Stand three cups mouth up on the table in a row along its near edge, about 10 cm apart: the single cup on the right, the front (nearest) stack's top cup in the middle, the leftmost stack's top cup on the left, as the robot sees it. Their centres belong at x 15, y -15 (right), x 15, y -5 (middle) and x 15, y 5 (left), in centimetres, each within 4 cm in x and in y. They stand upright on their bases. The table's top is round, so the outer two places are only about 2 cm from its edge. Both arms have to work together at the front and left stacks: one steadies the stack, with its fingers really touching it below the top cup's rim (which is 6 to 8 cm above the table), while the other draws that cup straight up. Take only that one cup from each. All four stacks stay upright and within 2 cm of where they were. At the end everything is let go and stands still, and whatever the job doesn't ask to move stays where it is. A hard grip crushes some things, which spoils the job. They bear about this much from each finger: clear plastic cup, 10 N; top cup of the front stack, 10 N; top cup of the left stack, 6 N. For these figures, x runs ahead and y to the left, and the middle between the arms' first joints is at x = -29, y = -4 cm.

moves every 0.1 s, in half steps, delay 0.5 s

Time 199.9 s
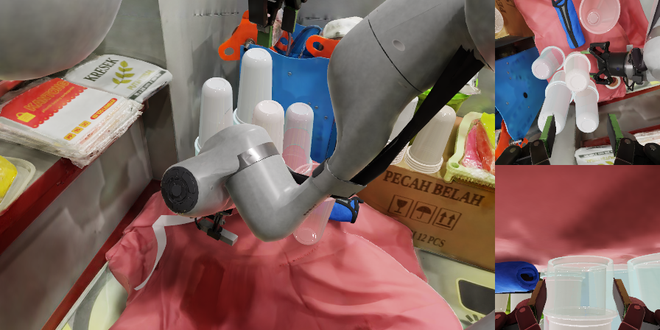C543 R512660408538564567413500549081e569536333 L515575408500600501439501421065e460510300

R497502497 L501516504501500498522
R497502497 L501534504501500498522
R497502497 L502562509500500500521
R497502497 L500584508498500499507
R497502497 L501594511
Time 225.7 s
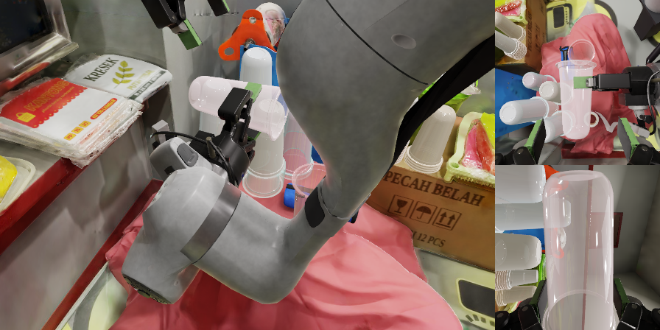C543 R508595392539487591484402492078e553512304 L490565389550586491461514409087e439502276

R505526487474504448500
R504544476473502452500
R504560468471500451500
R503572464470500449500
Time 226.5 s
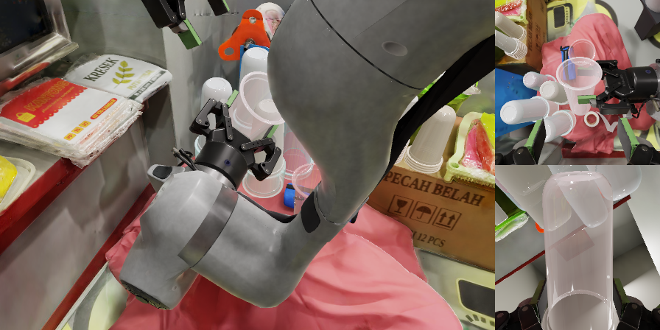C543 R508598389538490592417453529078e551512302 L490565389550586492461514409087e439502276

R505608474477502463500
R506606479483502469500
R509608490490500477500
R506602502494500484500
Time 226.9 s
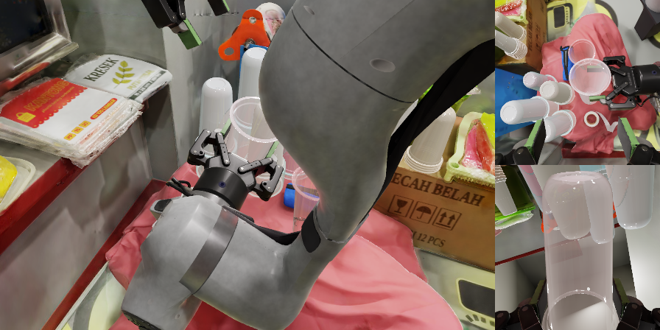C543 R507607384536495593409475534078e549514305 L490565389550586492461514409087e439502276

R503592511497498489500
R506578516500496494500
R508564517502496494500
R509552515503496497500
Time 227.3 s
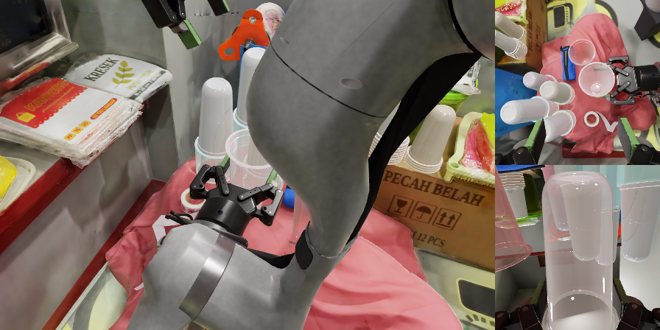C543 R508620380537500593407493537078e546519312 L490565389550586492461514409087e439502276

R507540512505494497500
R500534508505494497500
R497532505505492495500
R495532505503492495500
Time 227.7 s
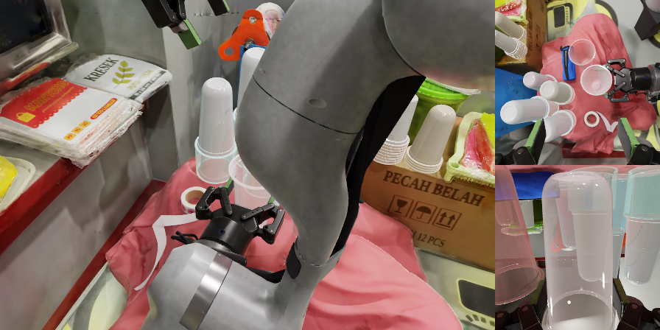C543 R510633380539502592408498539078e542528321 L491565389550586492461514409087e440502276

R493530502503492497500
R493530502503492497500
R495532503503492497500
R495532503503492497500
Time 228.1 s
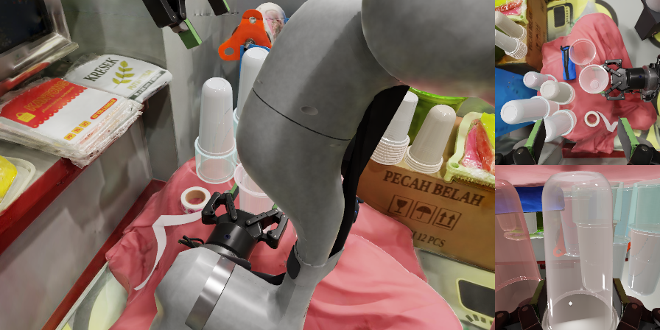C543 R512637381539502592408498539078e542532324 L491565389550586492461514409087e440502276

R496532501502494499500
R496530501501494498500
R496530499501494498500
R496530499501494498500
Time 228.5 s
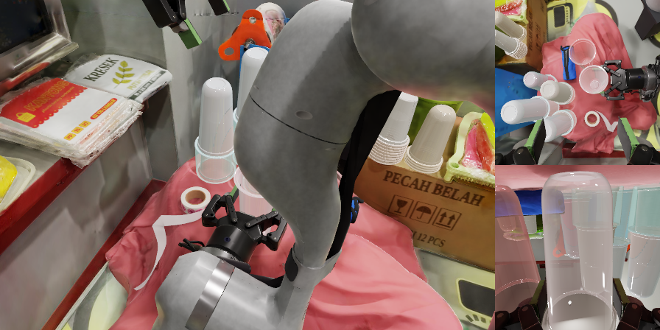C543 R512638381539501592408499539078e541533325 L491565389550586492461514409087e440502276

R496530499501494498500
R496530499499494498500
R498528499
R498522499
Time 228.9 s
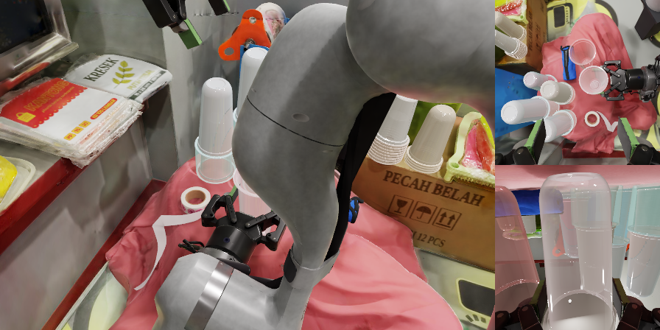C543 R511638382539500592408498539078e540534326 L491565389550586492461514409087e440502276

R497506503
R497492505
R497484505
R499484504
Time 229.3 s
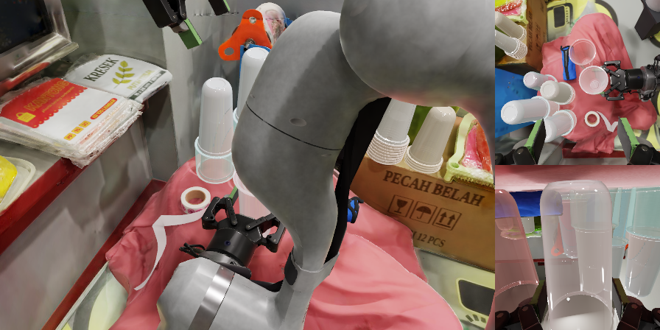C543 R511640381538499593407499538078e540536327 L491565389550586492461514409087e440502276

R500486500
R502486501
R502488499
R502488499
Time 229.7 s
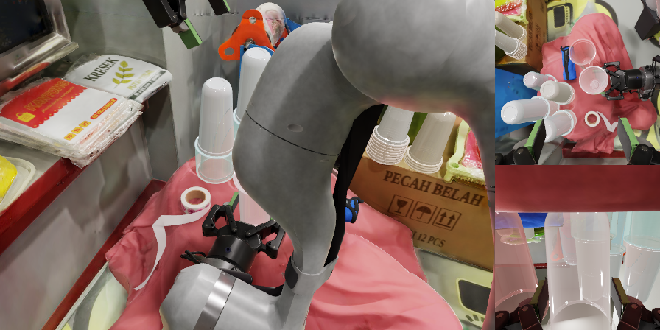C543 R511644381537501593407499537078e540538329 L491565389550586492461514409087e440502276

R503492497
R503496497
R502498494
R501500496
hold
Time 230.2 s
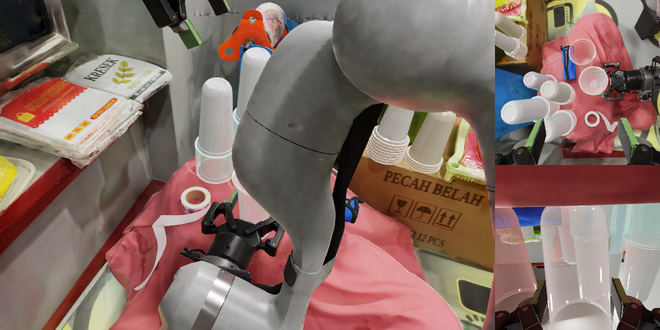C543 R511643382537500593407499537078e540538329 L491565389550586492461514409087e440502276

hold
hold
hold
R498514499499500502510
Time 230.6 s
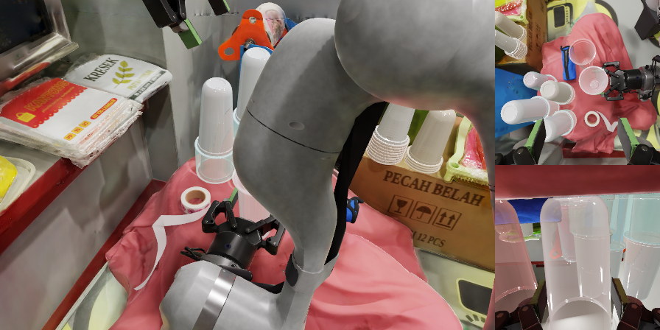C543 R511642382536500593407499536078e540537328 L491565389550586491461514409087e440502276

R498524501498502501510
R498524501498502501509
R499524502
R501522498
R502520492
R497520479 L500504506499500502500
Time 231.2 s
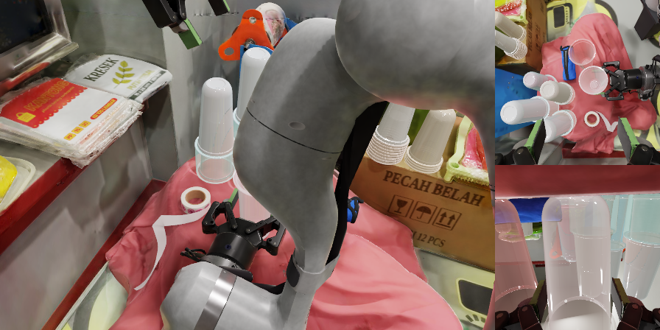C543 R511642382536500593407500536083e540537328 L491565389550586491461514409087e440502276

R493520465 L500510515500498506500
R484520444 L501524537500494516500
R478518428 L498540562502490525500
R457506429494508507500 L499554584503486536500
R440496437485512511500 L501562599501482542500
R451494458487512511500 L503550583502486533500
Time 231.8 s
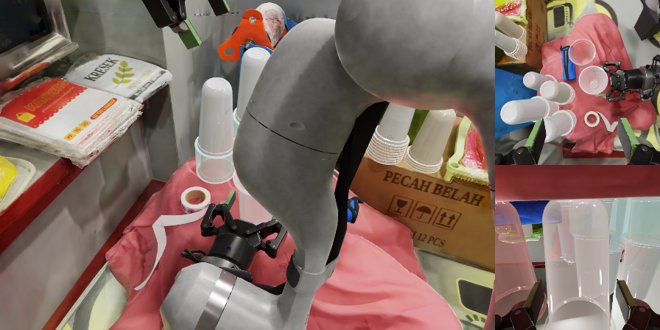C543 R510643381535501594406500535087e539537328 L491565389550586491461514409087e440502277

R445484488478516513500 L503546583502486532500
R443480512469518515500 L499544584504486532500
R451480522468520512500 L495536575505486530500
R449476538463520515500 L497540582504484532500
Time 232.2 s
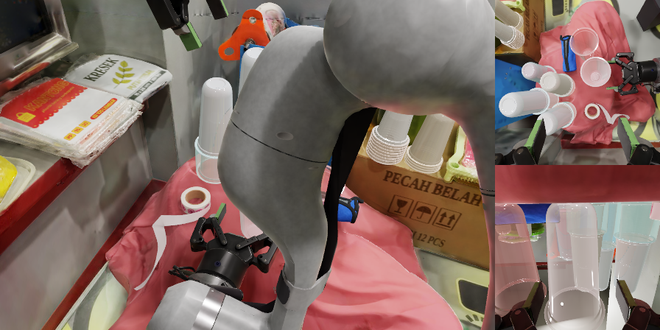C543 R504643371534505594406500534087e536537326 L490570396540591493463510408087e442503282

R446480548461520517500 L498546586505484535500
R458490543465518516500 L498540578505486530500
R470504558467516516500 L501546575505486528500
R479518571467514514500 L500548572506488526500
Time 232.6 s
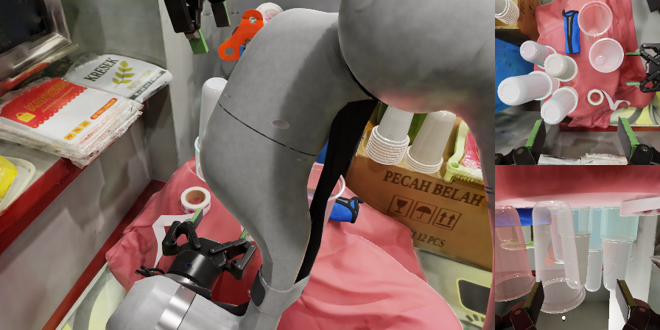C543 R493640369536517592407499537087e538534325 L490577405528596495466505406087e447505291

R486530583467514516500 L498550570506488526500
R493536591467514514500 L498554562505488522500
R496542596469514515500 L498556553506490518500
R497550597469512515500 L498558547504492516500
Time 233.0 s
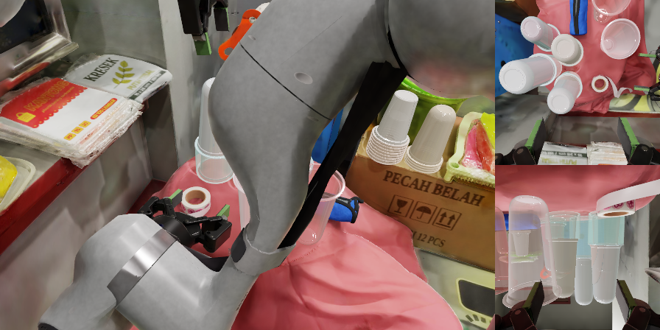C543 R485636376538534586408500540087e544530324 L490582413515599497471501404087e451508299

R499552574474512512500 L497546536505494512500
R500556572476512512500 L497540528504494509500
R499554568479512511500 L496536522504494507500
R497552565480510511500 L497532518505494505500
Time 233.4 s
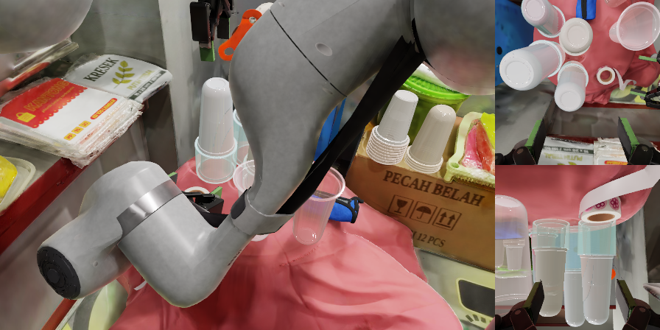C543 R482638388536547581409500541087e550531326 L490590420505600497474499403087e455511305

R498548564483510510500 L497530518507496506500
R502546556483510508500 L496530514505496505500
R504544549485510509500 L495528511505496505500
R503542542488510507500 L496526509505496505500
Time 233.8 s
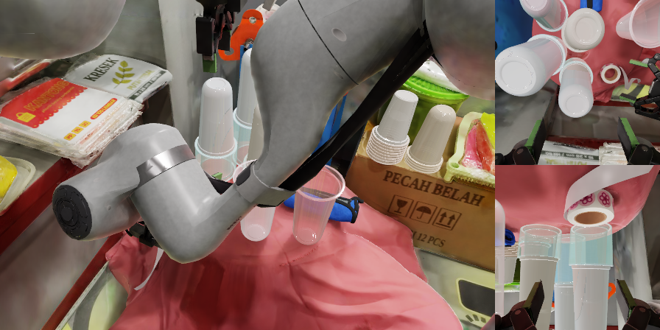C543 R482640397535555576409501542087e554533329 L490596422503600497475498403087e457514309

R505540536488510507500 L496524509505496505500
R507538535490508506500 L496522507505496505500
R507538535490508506500 L496522507505496505500
R509538536490510506500 L496522507505496505500
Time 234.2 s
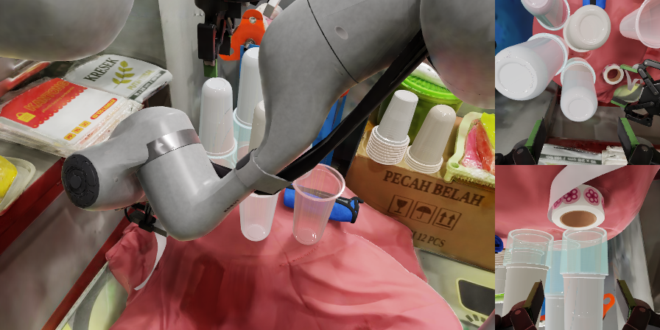C543 R481643403534561572409501542087e555536332 L490599423502600497475498403087e457514310

R510538532490510506500 L496520507505496505500
R510536525490510506500 L496516507505496505500
R511536520493510504500 L496514507505496503500
R512534518493510504500 L496512507505496503500
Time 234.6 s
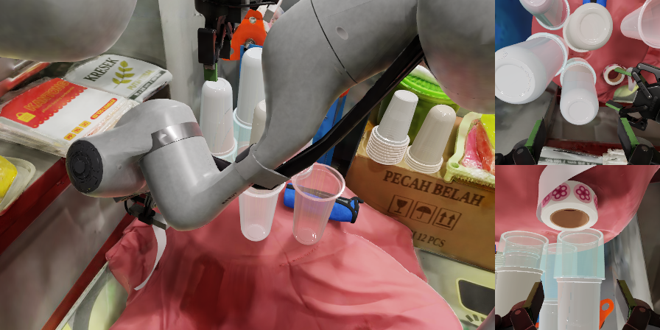C543 R480644407533563570409500542087e556539334 L490601423502600497475498403087e458515310

R511532515493510502500 L497510505
R511532515493508502500 L495506503
R511530513493508502500 L496502501
R508524508495506503500 L496500501
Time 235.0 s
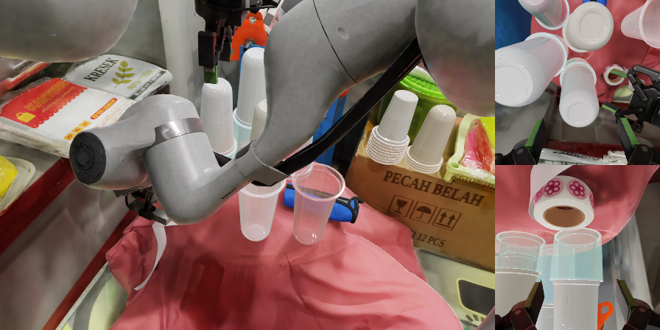C543 R480645409532565569409500542087e556540335 L490602424501600498476498403087e458515310

R505514503 L496498501
hold
R499494498
R499488496
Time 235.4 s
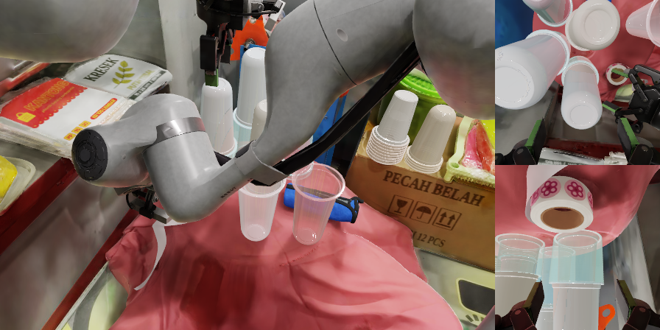C543 R480647410533566568410500544087e557541335 L490603424500600500477500403087e458515310

R499488496
R499488496
R501490498
R504492499
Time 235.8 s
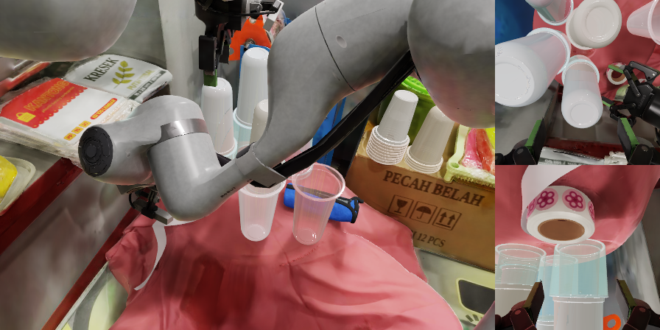C543 R481650411534568565411500546087e557544337 L489604424500600500477500403087e458515311

R504492499
R504494499
R504494499
R503496497
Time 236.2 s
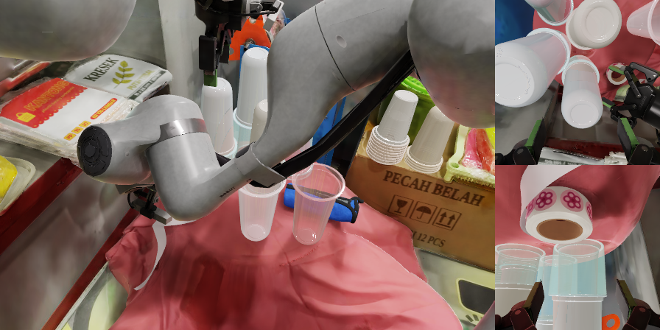C543 R480650411533568565411500546087e557544337 L490604424500600500477500403087e457515311

R503498497
hold
hold
hold
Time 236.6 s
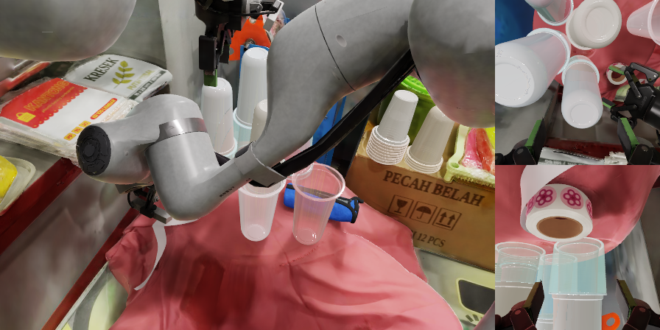C543 R481649411534568566411500546087e557544337 L490604424500600500477500403087e457515311

hold
hold
hold
hold
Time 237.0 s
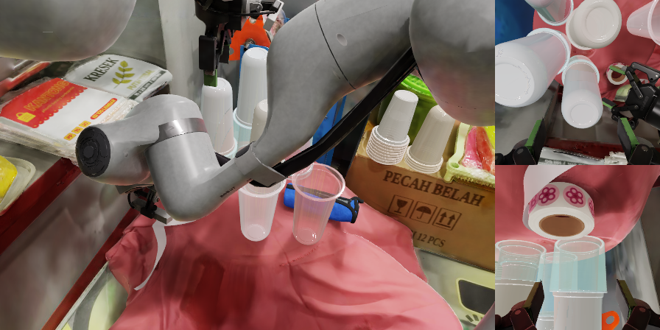C543 R481649411534567566411500545087e557543337 L490604424500600500477500403087e457515311

R505506505 L500506500
R508510510 L499514502
R511520521 L499524502
R513526528 L499534502
R507524527 L501534504
R503526530 L501538504
R496526530 L502538507
R494526530498498506500 L502536507
R492526529498500506500 L504534509
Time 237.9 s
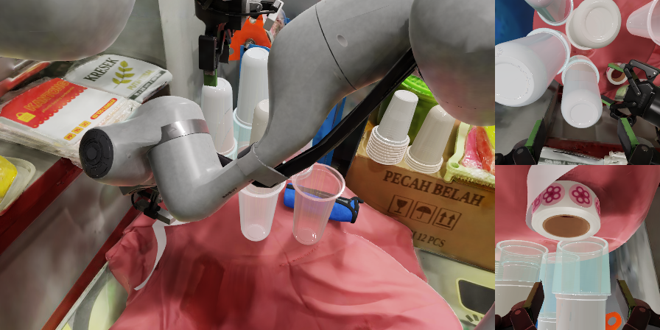C543 R483650412535566566411501546087e557543337 L490604424500600500477500403087e457515310

R491526527496500507500 L504532509
R489526526496498507500 L506526510
R488526524496498507500 L506522510
R488526524497498505500 L506518510
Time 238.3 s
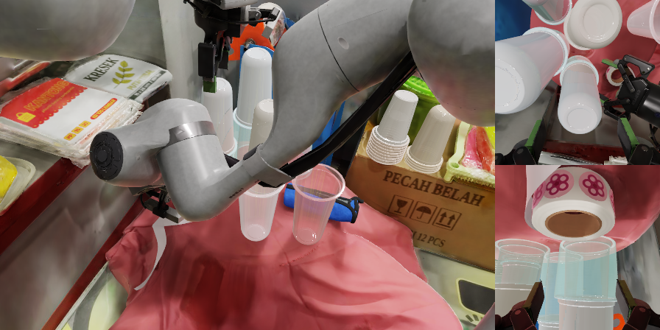C543 R486651414536565567411502546087e558544337 L489607424500600500478500403087e457515310

R490526524495498505500 L503518511
R490526522495498505500 L503518511
R489526520495498505500 L504516509
R489526518495498505500 L502512507
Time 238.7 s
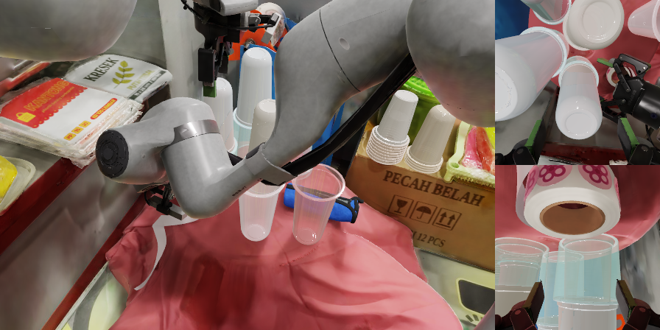C543 R487652417536565567412501547087e558544337 L489609423500600500477500403087e458515311

R490526516495498505500 L502504507
R490526516495498505500 L501498504
R490526516495498505500 L501494504
R490524514495498503500 L501494504
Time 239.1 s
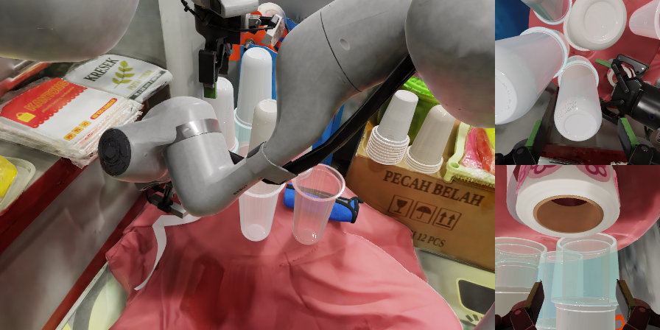C543 R488652418536565567412501547087e558545338 L489611424500600500477500403087e458515311

R492518508 L501496502
R491508502
R492500498
R493492496
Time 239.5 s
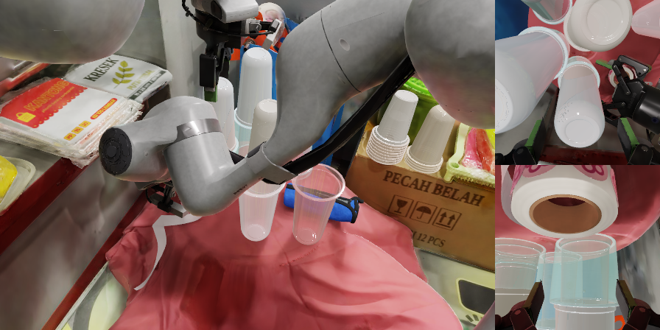C543 R487653419536565567412500547087e558546338 L489612424500600500477500403087e458516312

R495488497
R497488495
R501490496
R503492497
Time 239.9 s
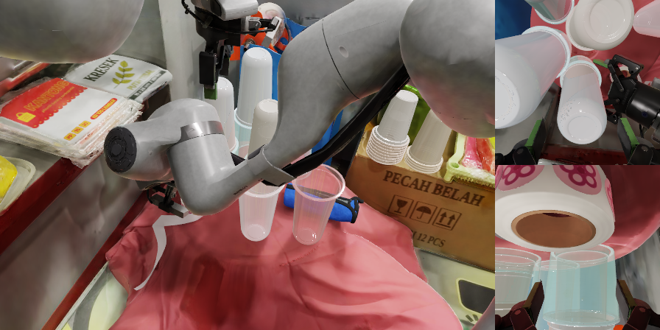C543 R487657421535567565411500546087e559549340 L489611425500600500477500403087e458516312

R505494497
R507494498
R507494498
R507494498
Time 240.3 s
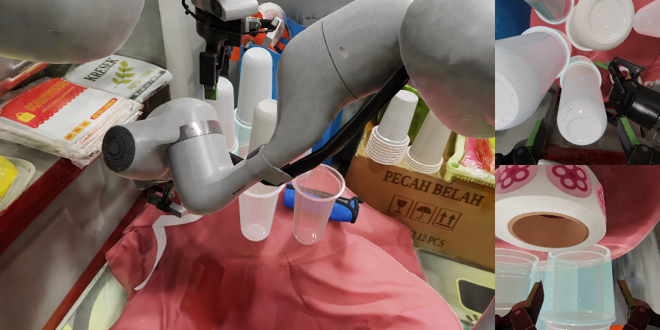C543 R486656420534568566411500546087e559549340 L489611425500600500477500403087e458516312

R507496498
R505496497
R505498497
R503500497
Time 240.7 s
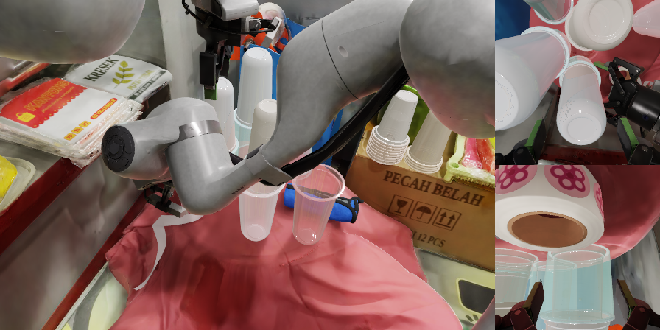C543 R486656420534568566411500546087e559549340 L489611425500600500477500403087e458516312

R503502497
hold
hold
R500502500499500502489
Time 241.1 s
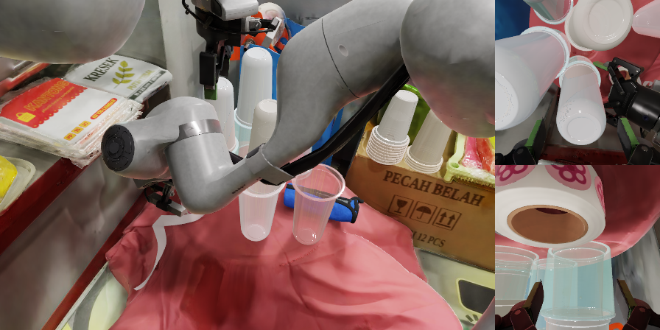C543 R486655421534567566411500546087e559549340 L489611425500600500477500403087e458516312

R499500502499500502489
R499500502499500502490
hold
hold
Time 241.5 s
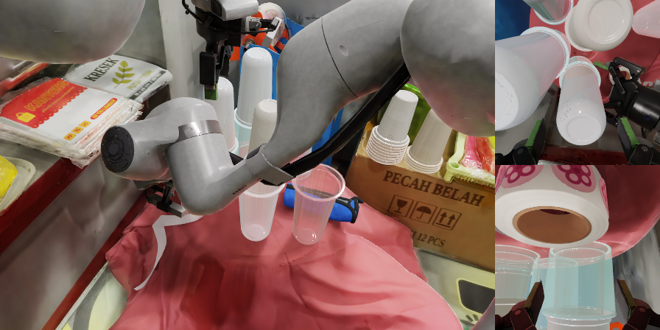C543 R486655420534567566411501546087e559548340 L490611425500600500477500403087e458516312

hold
hold
hold
L500502500
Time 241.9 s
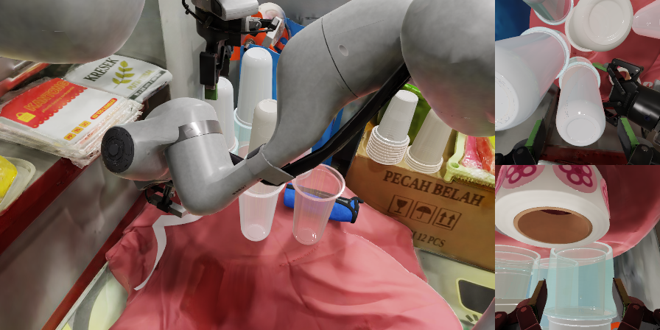C543 R486655420534567566411501546080e559548340 L490611425500600500477500403087e458516312

L502506501
L502506501500500500478
L502506501500500500478
L501504502500500500479
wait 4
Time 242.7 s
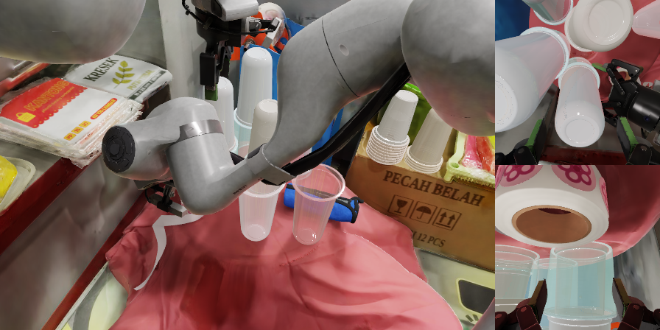C543 R486655420534567566411500545080e559548339 L490612425500600499477499403069e458516313

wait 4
L500506500
L500512500
L500516500
L500520500
L500520500
L500520500
L501520498
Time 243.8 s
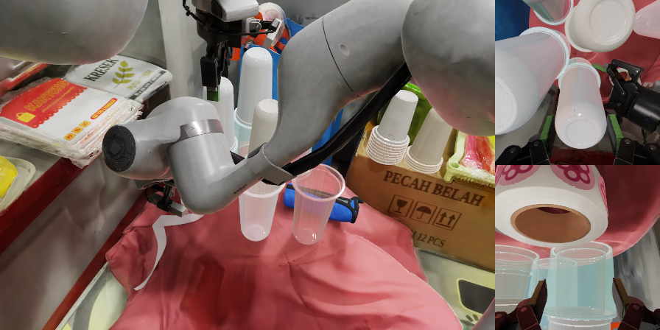C543 R486655420534567566411500545080e559548339 L490612425500600499477499403065e458517313

L499518496
L500520494
L498520491
L497522489
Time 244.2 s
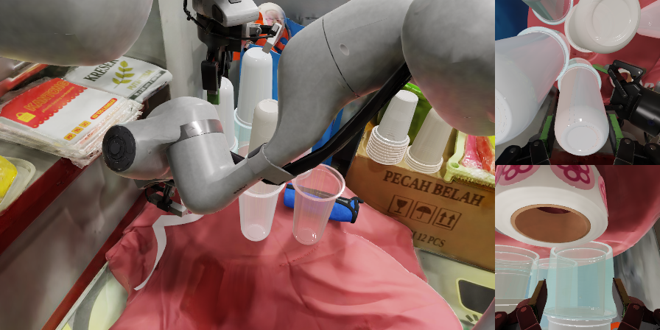C543 R486655420534567566411500546080e559548339 L490615425500600499477499403065e459517314

L497526489
L495530486
L496534484
L494538484
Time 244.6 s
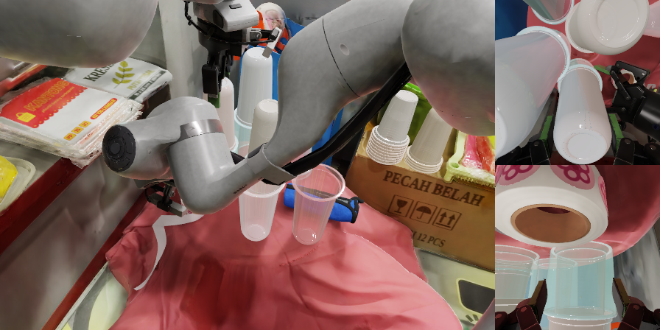C543 R486655420534567566411500546080e559548339 L490617426500600499477499403065e459518315

L494542482
L500500500
hold
hold
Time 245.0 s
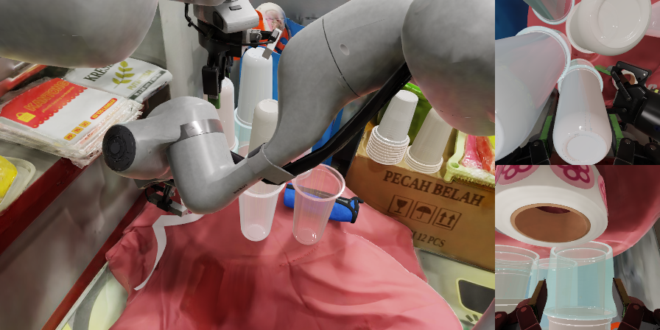C543 R486655420534567566411500546080e559548339 L490617426500600499477500403065e459518315

hold
L499494498
L497490497
L497478497
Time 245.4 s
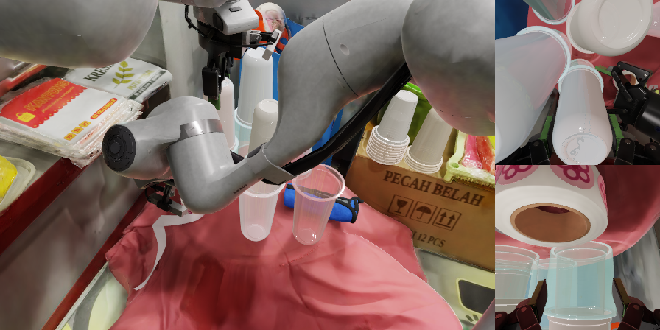C543 R486655421534567566411500546080e559548339 L490618426500600500477500403065e459518315

L495466495
L495456495
L494448492
L494434490
L493420488
L493402486
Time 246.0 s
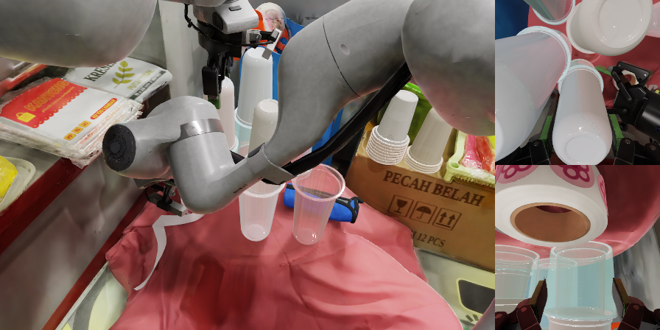C543 R486655420534567566411500546080e559548339 L490617426500600499477500403065e459518315

L491390485
L492402483
L492402483
L492404483
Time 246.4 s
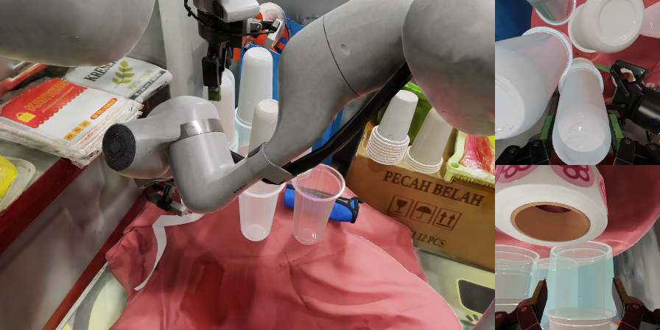C543 R486655420534567566411500546079e559548339 L490611427501600499477499403065e458517314

L492406483
L491406485
L491414485
L491426487
